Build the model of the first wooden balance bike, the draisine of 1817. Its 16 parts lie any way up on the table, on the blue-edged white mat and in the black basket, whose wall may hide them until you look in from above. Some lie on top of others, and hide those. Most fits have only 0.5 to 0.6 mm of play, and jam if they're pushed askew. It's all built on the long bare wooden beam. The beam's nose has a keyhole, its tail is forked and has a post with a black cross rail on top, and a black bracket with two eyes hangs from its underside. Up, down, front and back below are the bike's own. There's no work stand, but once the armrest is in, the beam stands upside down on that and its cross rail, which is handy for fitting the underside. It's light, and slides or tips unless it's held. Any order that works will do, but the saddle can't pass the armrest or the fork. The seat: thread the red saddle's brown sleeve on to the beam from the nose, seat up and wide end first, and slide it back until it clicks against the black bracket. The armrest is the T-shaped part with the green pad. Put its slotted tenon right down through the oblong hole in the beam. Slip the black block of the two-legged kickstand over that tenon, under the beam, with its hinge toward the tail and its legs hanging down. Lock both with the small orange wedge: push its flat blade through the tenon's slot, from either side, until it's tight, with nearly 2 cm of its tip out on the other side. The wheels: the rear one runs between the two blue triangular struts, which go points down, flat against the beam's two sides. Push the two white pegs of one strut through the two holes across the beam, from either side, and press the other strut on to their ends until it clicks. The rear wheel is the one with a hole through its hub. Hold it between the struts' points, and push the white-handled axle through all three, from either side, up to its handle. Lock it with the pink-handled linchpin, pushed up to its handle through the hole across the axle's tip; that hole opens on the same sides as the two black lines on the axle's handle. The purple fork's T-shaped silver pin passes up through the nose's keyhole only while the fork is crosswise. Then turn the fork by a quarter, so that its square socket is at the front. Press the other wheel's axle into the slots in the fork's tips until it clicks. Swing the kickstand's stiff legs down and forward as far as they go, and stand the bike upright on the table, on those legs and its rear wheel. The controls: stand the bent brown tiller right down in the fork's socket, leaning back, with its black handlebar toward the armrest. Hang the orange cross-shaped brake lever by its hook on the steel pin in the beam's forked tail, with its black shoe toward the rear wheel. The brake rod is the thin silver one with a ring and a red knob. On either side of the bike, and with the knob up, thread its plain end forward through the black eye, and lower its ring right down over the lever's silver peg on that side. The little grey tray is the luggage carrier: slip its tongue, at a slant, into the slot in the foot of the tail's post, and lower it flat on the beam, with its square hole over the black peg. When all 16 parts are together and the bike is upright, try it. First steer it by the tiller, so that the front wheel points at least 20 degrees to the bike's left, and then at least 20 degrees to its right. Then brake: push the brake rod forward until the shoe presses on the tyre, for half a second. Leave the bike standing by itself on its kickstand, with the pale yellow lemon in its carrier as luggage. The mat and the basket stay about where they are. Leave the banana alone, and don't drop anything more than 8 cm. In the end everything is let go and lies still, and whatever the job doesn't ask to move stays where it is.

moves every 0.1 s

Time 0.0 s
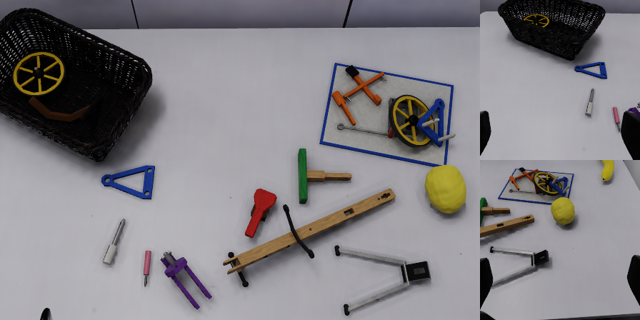C566 R578676273503548588600501496100 L428678281496550586600502503100

R494496504497494496500
R488492508493488492500
R484489513491482489460
R481487515490480489460
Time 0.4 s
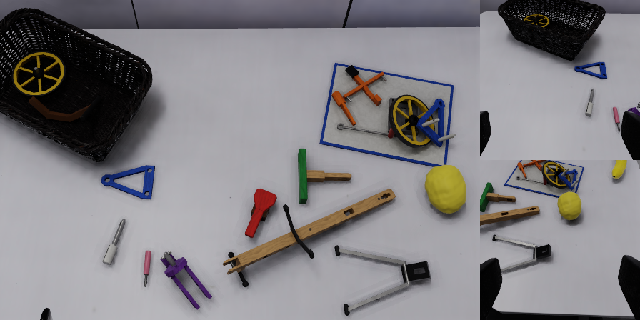C566 R575675275497556583600493507076 L428678281496550586600502503100

R480487517491479489460
R479487518492479489468
R478488520493478490481
R477488521493478490494
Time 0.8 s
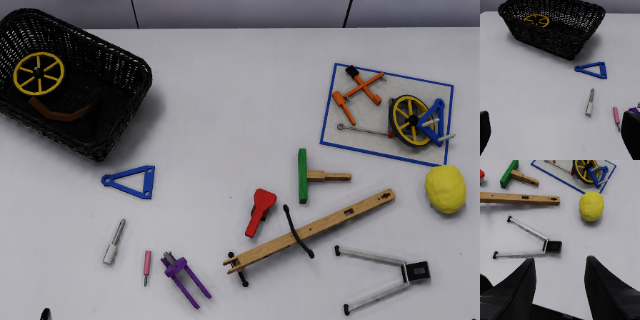C566 R570672280487566574593484532035 L428678281496550586600502503100

R476490522494478491500
R476491523494478491500
R474494524494477492500
R473495525494477492500
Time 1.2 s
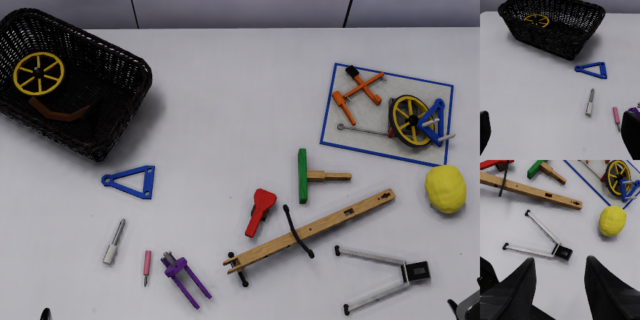C566 R563671287477575562581479555035 L428678281496550586600502503100

R472498525495477493500
R472499526495477493500
R470502526495477493500
R469504525495476494500
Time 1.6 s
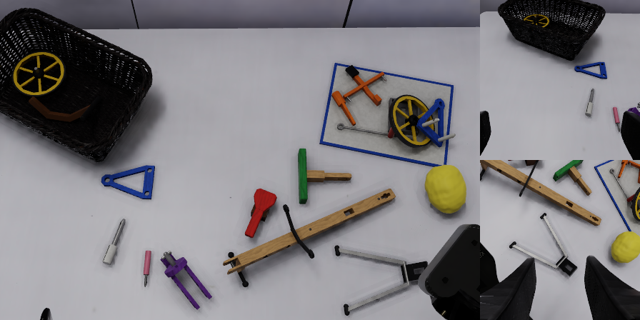C566 R555672295470582548562478575035 L428678281496550586600502503100

R468507525495476495500
R467509525496476495500
R465513524496476496500
R464515523496476496500
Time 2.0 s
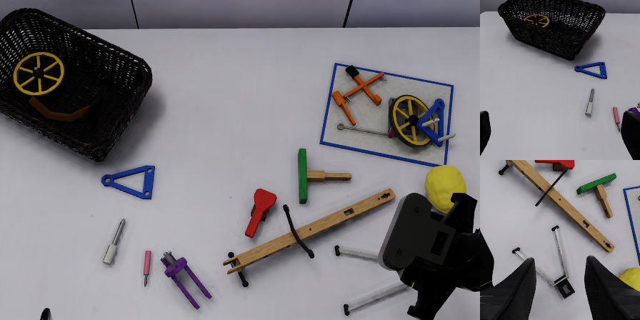C566 R545676303465588533538481590035 L428678281496550586600502503100

R464518522496476496500
R463521522495476497500
R474513515498483499500
R474516513498484499500
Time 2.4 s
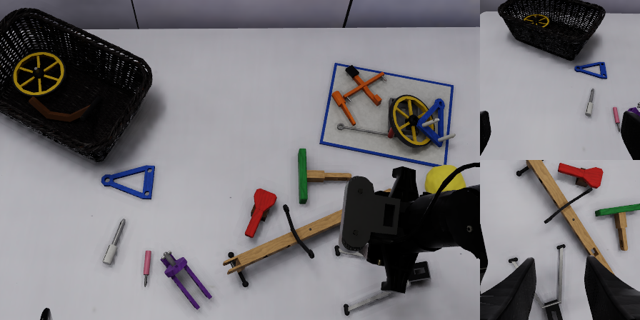C566 R536683309463591518515486598035 L428678281496550586600502503100

R471520513497482499500
R474517512497485500500
R473520511497484500500
R471523511497483500500
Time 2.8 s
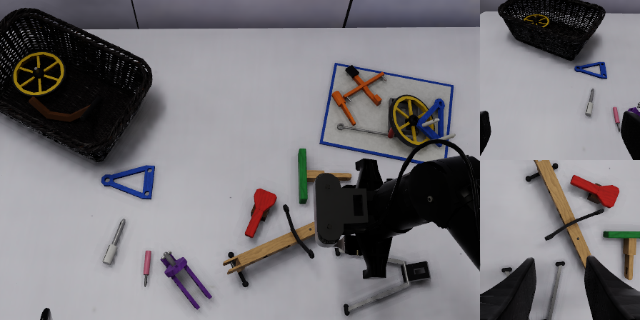C566 R529690312462592507498491600035 L428678281496551586600502503100

R474521509498485500500
R473525508498485500500
R472527507497483501500
R473526506497484501500
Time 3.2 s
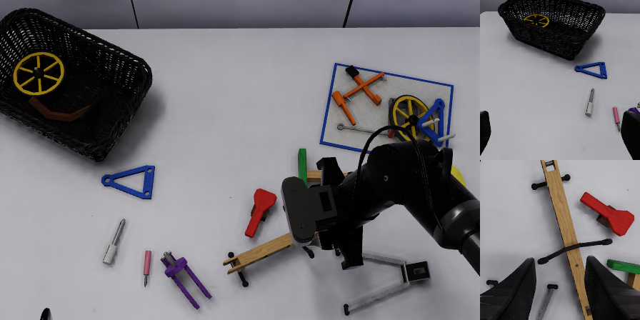C566 R521699315463593497480495598035 L428678281496551586600502503100

R476526504497486501500
R478523503498488501500
R480521503498489501500
R483517502498490501500
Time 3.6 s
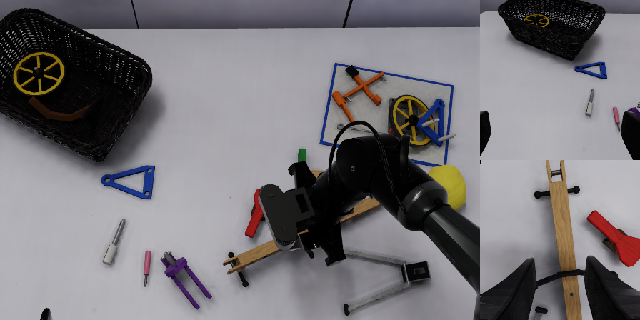C566 R516707316464593489466499594035 L428678281496551586600502503100

R486512502499493502500
R488510501499495502500
R490509501499496502500
R490509501499496501500
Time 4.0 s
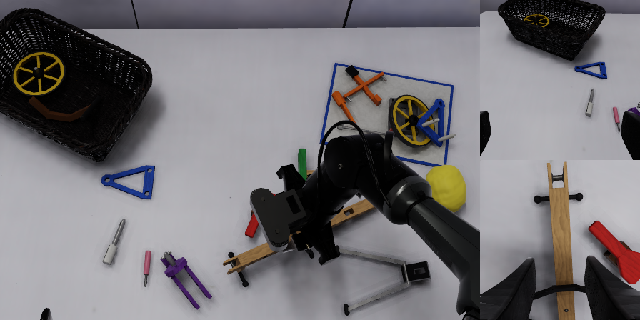C566 R513710316464592485461500592035 L428678281496551586600502503100

R490508500499496501500
R490508500499496501500
R491508500499496501500
R492506501500497501500
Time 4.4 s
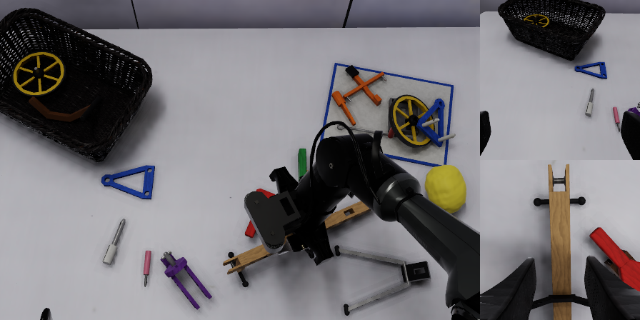C566 R512713315465592483457501590035 L428678281496551586600502503100

R493504501
R494501501
R495500501
R495501501
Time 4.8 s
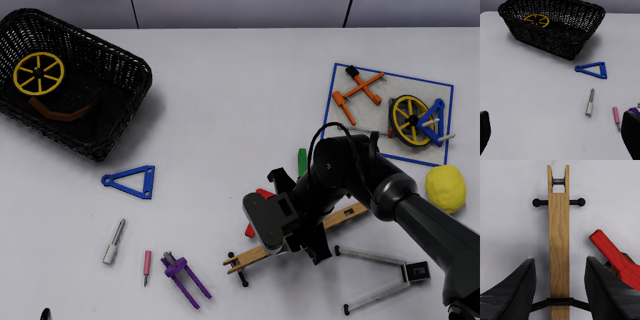C566 R511714316465592483457500590035 L428678281496551586600502503100

R495501501
R496500501
R498500500
hold
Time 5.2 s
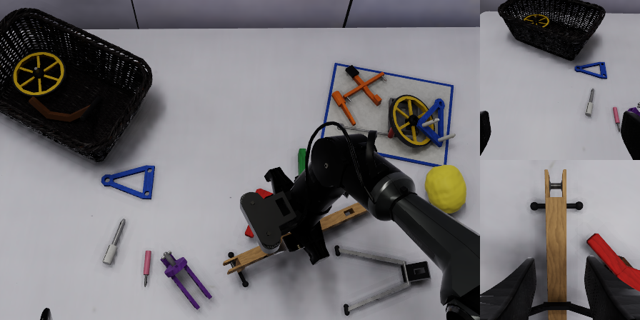C566 R510714316464592483456500590035 L428678281496551586600502503100

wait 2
R498509496
R496516493
R496519492
R496519492
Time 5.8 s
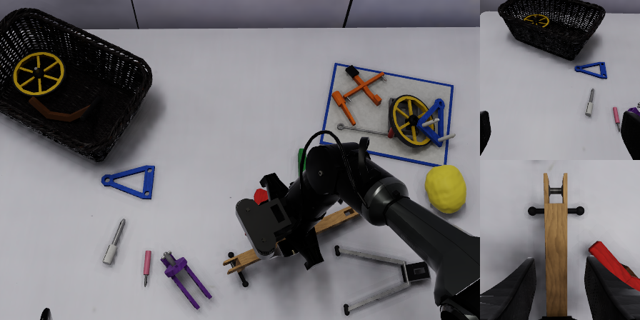C566 R508718315464592484456499590035 L428678281496551586600502503100

R497516494
R498514495
R499512495
R499510495
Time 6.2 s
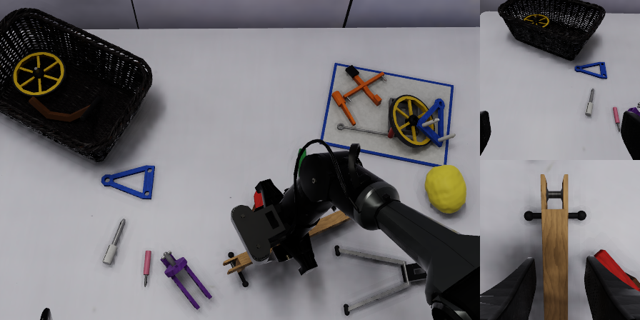C566 R507721314463592484456498590035 L428678281496551586600502503100

R499510496
R499510496
R500510495
R501508496498499499465
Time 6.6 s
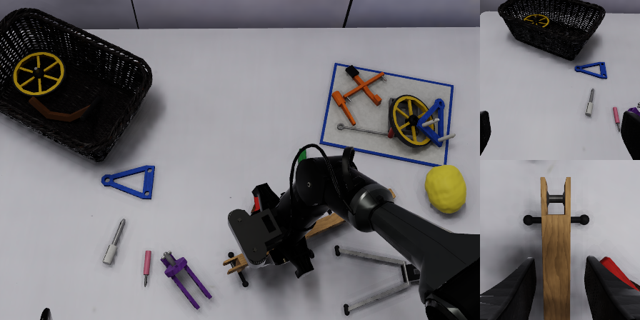C566 R506724314464592483456499590028 L428678281496551586600502503100

R502505496498499499465
R502503497499500499480
R502502498499500499483
R502503498499500499483
R502503498499500499483
R502502498
R502502498
R502502498
R502502498
R502502498
R502502498
R502502498
R502502498
R502502498
R502502499
R501501499
R501501499
R501501499
R501501499
R501490500
R501479501
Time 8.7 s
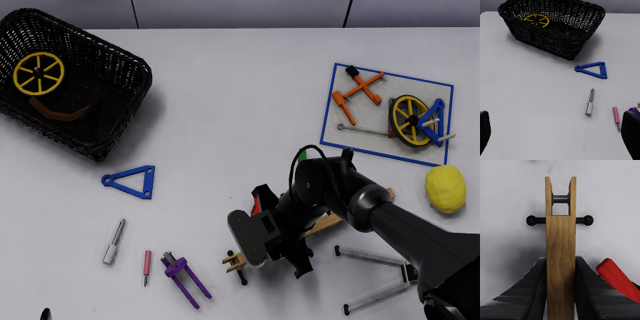C566 R506724313464592482456500590018 L428678281496551586600502503100

R499467503498506502490
R495455508497512504490
R490453516497518507490
R489455521497523509490
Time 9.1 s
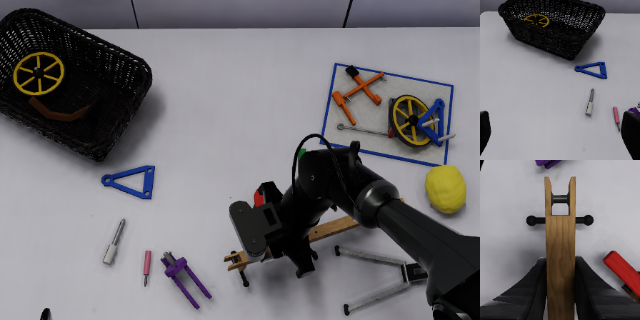C566 R507718312463591479466508594018 L428678281496551586600502503100

R489460522496525510490
R489462522495525510490
R489462523495525511490
R489461523495525511490
